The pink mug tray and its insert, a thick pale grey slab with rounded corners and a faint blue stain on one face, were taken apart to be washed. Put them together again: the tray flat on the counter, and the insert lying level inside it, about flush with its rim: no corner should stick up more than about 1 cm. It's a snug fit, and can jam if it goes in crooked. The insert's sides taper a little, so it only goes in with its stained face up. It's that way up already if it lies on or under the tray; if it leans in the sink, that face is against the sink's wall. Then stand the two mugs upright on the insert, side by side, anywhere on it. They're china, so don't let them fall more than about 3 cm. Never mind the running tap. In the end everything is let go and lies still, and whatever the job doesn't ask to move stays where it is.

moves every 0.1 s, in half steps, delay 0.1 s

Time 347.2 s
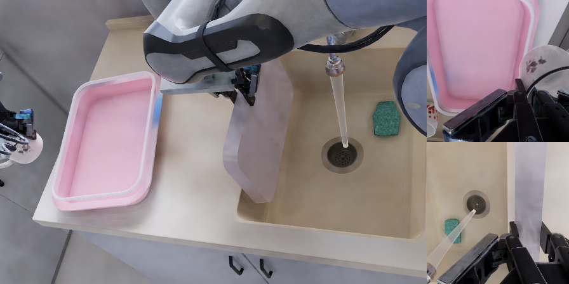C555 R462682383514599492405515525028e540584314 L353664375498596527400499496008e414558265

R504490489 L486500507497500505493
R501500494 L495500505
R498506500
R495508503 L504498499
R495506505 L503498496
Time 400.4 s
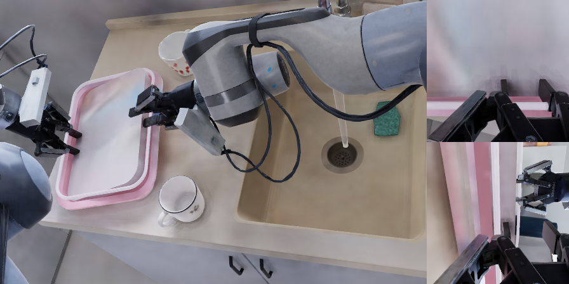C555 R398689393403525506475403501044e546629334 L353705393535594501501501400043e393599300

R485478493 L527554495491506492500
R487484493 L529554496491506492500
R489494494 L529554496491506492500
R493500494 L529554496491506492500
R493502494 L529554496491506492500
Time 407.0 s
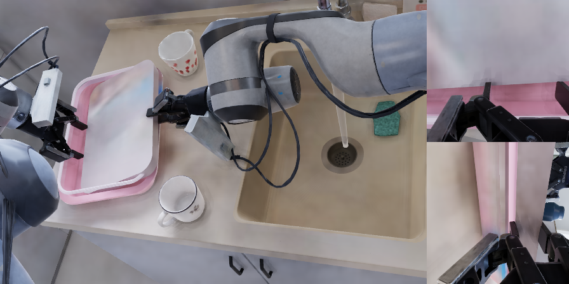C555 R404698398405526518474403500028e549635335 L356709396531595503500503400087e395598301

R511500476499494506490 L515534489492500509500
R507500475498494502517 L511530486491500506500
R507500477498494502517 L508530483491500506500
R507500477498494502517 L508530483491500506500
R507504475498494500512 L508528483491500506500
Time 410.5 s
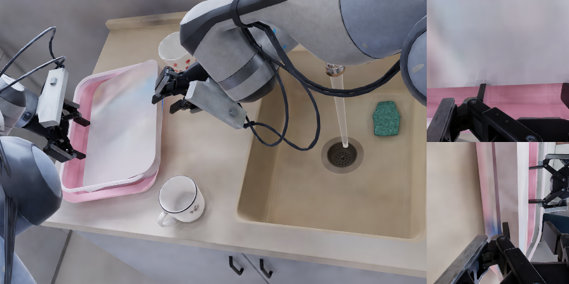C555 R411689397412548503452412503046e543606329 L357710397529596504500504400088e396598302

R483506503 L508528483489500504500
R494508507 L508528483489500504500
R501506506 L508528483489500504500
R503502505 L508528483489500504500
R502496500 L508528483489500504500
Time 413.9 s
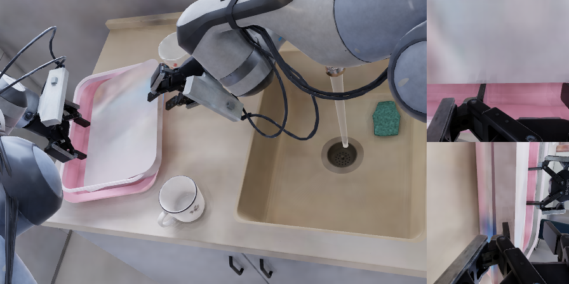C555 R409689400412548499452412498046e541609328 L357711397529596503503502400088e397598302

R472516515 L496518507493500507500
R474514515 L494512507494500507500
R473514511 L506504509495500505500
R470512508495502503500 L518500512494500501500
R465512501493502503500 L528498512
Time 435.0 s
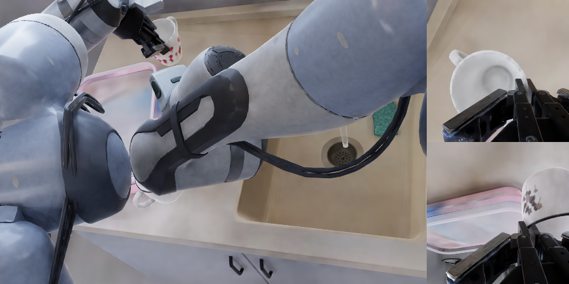C555 R417680360437577513474496403007e538574300 L418680430521596520532513406008e424588302

hold
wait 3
L484476489
L466452479
L462444474
L448450455498498498493
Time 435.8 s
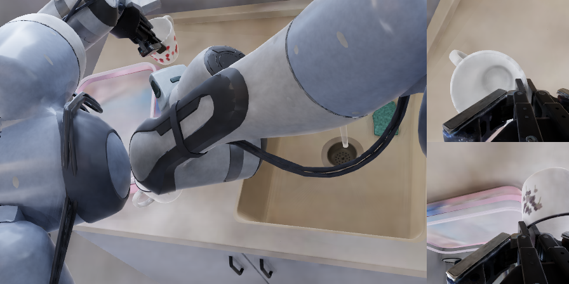C555 R417680360437577513475496403007e538574301 L415678430519596521533514407008e424587301

L437464440
L427480426
L447490428
L448492424
L448490424
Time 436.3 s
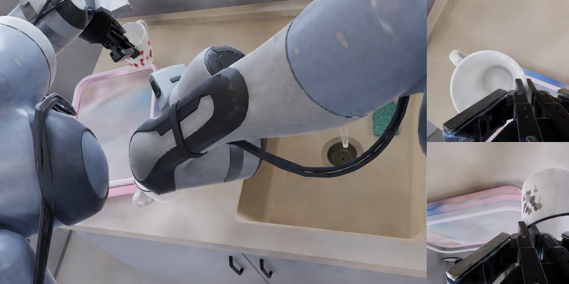C555 R417680360437577514475496403007e537574301 L401674425518596521535514407008e420583298

L441490420500504498493
L457488432
L455488432
L453488431
L442490427
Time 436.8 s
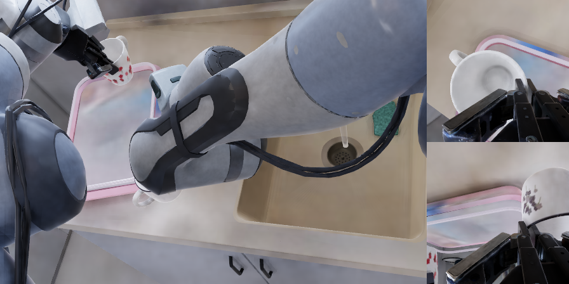C555 R417680360437577514475496403007e537574301 L389674417517596520535513407008e416579295

L456490436
L467516442
L480542449503502495493
L487556454503502495493
L497558465
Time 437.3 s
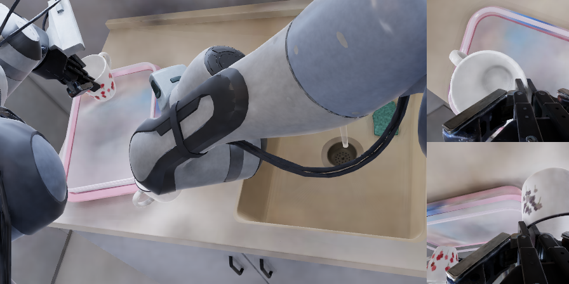C555 R417680360437577514475496403007e537574301 L378679409517597520536513407008e413577292

L505552476503504496493
L511540486505504497493
L514534493505504497493
L514528493505504495493
L514526493505504495493
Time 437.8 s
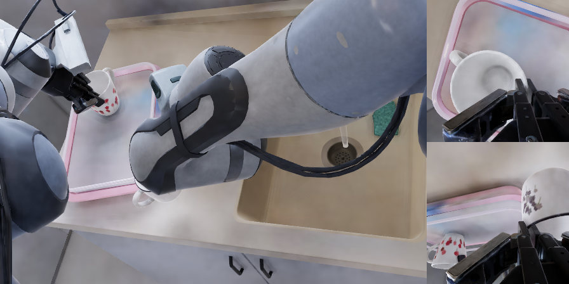C555 R417680360437577514475496403007e537574301 L377686407517597520536513407008e413578293

L512520492505504495493
L513518488503504496493
L513518488503504496535
L513518488503504496535
L513518488503504496535
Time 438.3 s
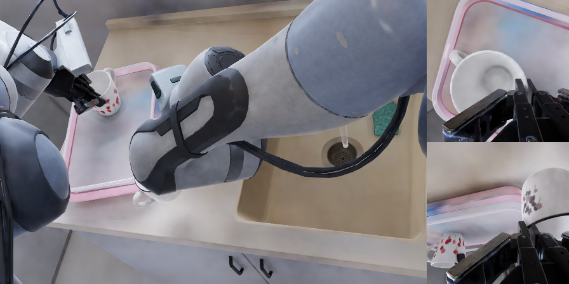C555 R417680360437577514475496403007e537574301 L377687407516596521536514408019e413578294

L513518486501504496523
L511514486501504496511
L508506489
L503500495
L503494496
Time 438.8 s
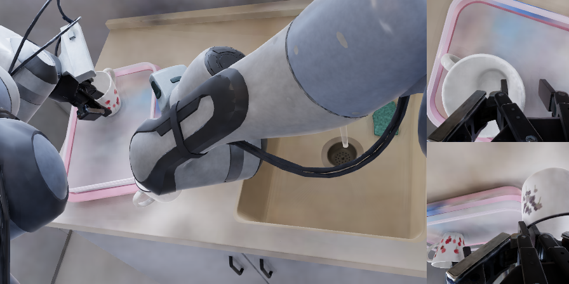C555 R417680360437577514475496403007e537574301 L378690406518596521534514407043e412578293

L502492498
L502492498
L502492498
L502492498
R495488503500504500493 L503494496
R492478509500506500493 L503496496
R482454517500512500493 L497464487
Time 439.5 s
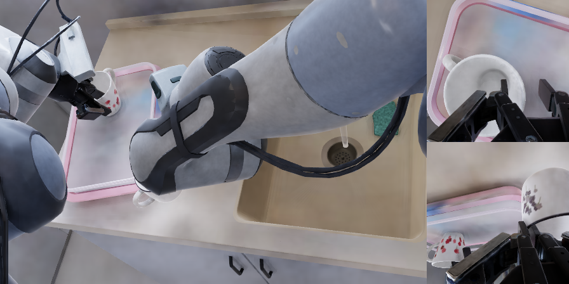C555 R417680360437577514474496403007e537574300 L378689406518596521534514407043e412578293

R472432525500518500493 L488430479
R453438539498522500493 L472416476
R439452549498522498493 L457416469
R428474561498522498493 L444426466
R440492553499516496493 L451454471493500503500
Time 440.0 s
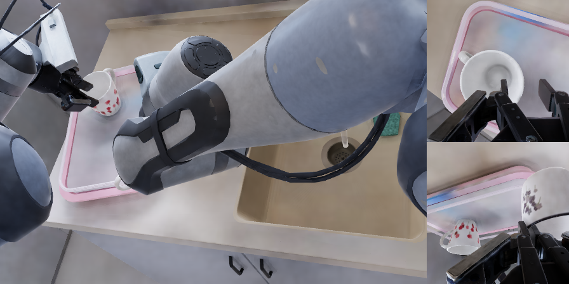C555 R411671367439576522462497407007e531574295 L374675404520595524535516408043e411573288

R435506560499516496493 L440468475493500503500
R429514569499518496493 L430474482493502505500
R421514578501522496493 L416470483493502505500
R429510565500518498493 L427474489493502505500
R424508564503516496493 L422472492493502505500
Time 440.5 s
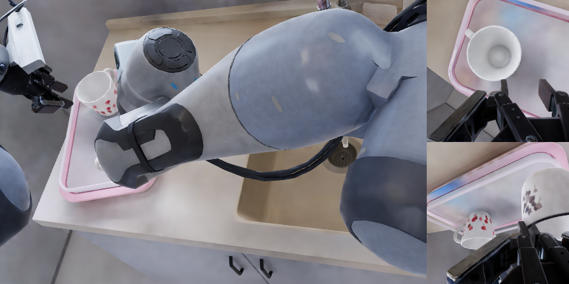C555 R403671376442576527453496412007e523581293 L365669400521595524536516408043e408571285

R421506565503518496493 L418470493493504507500
R417504575503520496493 L409468494493504507500
R430502563505516497493 L421478496493502507500
R433528556505516495493 L442494502493502507500
R439554549505518495493 L463512509491502506500
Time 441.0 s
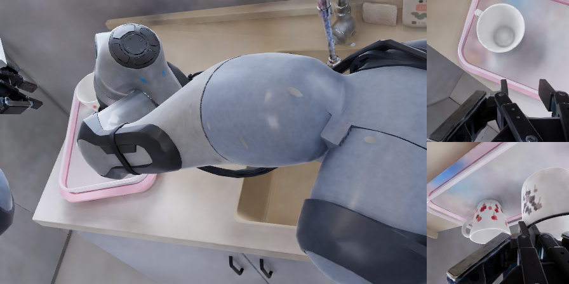C555 R391672388445576533443494418007e513596295 L352660397521594525536516408043e404571284

R446564544505518495493 L479520512491502506500
R455564532507512495493 L481522512491502506500
R465560519509508496493 L482520510491502506500
R476544509507504495493 L482516510491502506500
R482528507507504495493 L481512512493502507500
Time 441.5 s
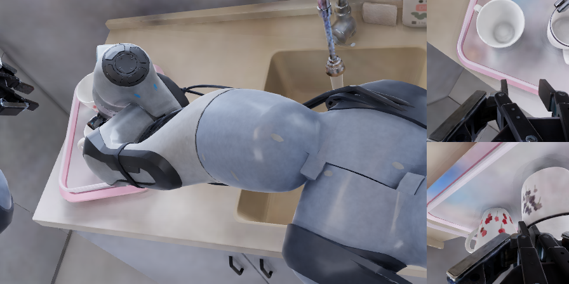C555 R386684392448577536437494422007e507610297 L352662397521595522535514407043e403573285

R485516505507504497493 L483504515497500505500
R487514505507504497493 L489494514
R489508506507502497493 L496490509
R489506506507502495493 L502488502
R491506506507502495535 L502490498
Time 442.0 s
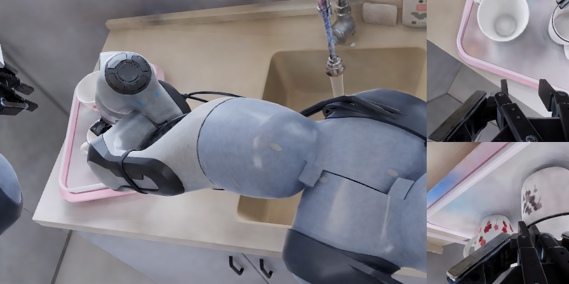C555 R385687393448577536437494422007e507614298 L349663399519596521534514407043e403575288

R491506504507502495535 L503496496
R493506505507502495535 L503498495
R495508505507502495523 L503498495
R495510503505502495510 L503498495
R494510499 L503498495
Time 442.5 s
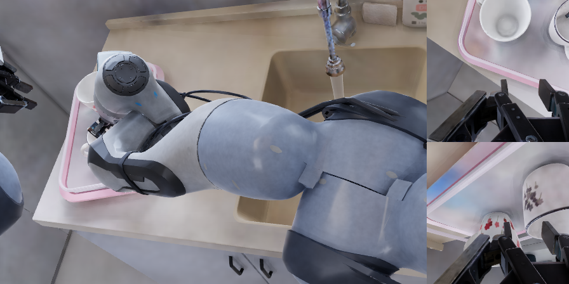C555 R385687393449577539437497422042e506615298 L349663399519596521534514407043e403575288

R496508497 L503498495
L503498495
L503498495
R504496501 L503498495
R504496501 L503498495
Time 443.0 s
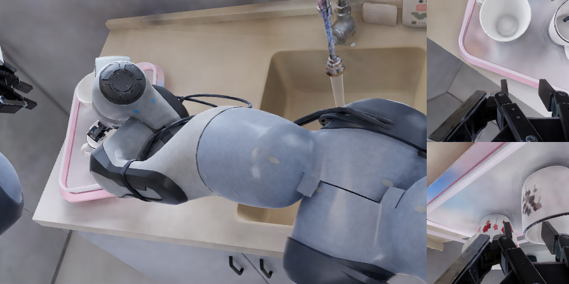C555 R384688393449576540437498423042e506617297 L349663399519596521534514407043e403575288

R504498501 L503498495
R504500499 L503498495
L503498496
R519476488
R533454476
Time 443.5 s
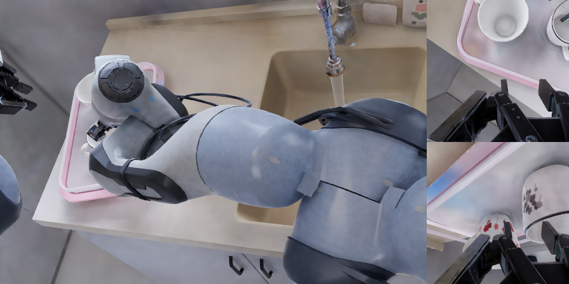C555 R384687393450577540437498423042e506615297 L349662398519596521535513407043e403575287

R534454474
R550446463 L499502504
R564444456 L499502504
R562456458 L499502504
R578464459 L499502504
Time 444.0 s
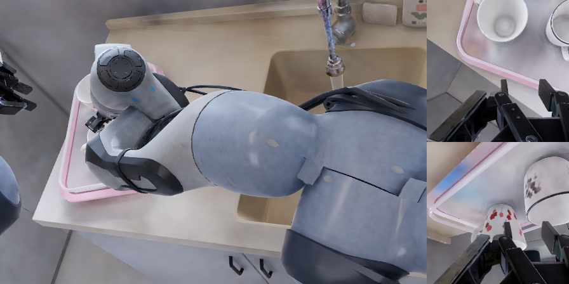C555 R390678392450577541435497424042e509604295 L350662398519596521535513407042e403575287

R583470462 L499502504
R587476465 L499502504
R568484467 L499502504
R559486469 L499502504
R551486472 L499502504
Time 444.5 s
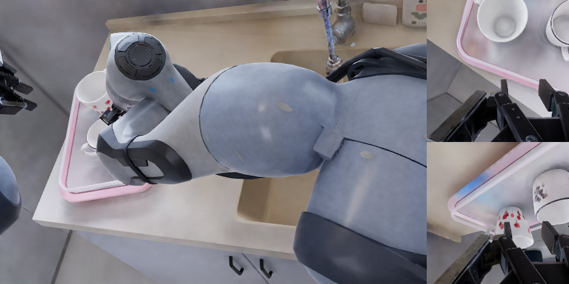C555 R402674390451577540435498424042e514591292 L350662398519596521535513407042e403575287

R546486475 L497502504
R544486476 L497502504
R537486477
R533486478
R529486477501496504500
